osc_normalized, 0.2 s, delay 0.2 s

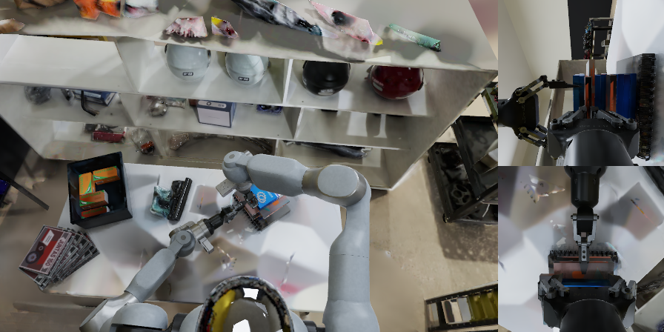R 505 16 143, 9 -10 -99, 79 62 0, 86. L 499 16 127, 61 -79 -1, 0 1 -100, 8. Camera -7 -1 1294, 50 1 -87, 5 -100 1

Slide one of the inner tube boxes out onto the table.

[0.012, -0.011, -0.002, -0.003, -0.001, 0.004, -0.67, -0.104, 0.134, 0.002, 0.000, 0.000, 0.000, 1.00]
